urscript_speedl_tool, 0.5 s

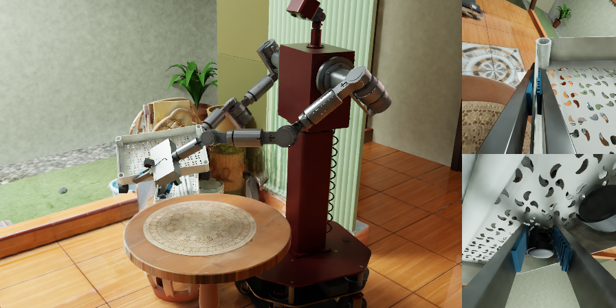R -291 909 2012, -38 91 15, -51 -8 -86, 31. L -327 676 1603, -84 53 11, -20 -50 84, 4. Camera 847, 0 34 94, 100 0 0

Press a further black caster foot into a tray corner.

speedl(in_tool([-0.001, 0.006, -0.014, -0.01, 0.00, 0.00]), a=5) # right
rq_move(255) # right
speedl(in_tool([0.000, 0.000, 0.000, 0.00, 0.00, 0.00]), a=5) # left
rq_move(255) # left
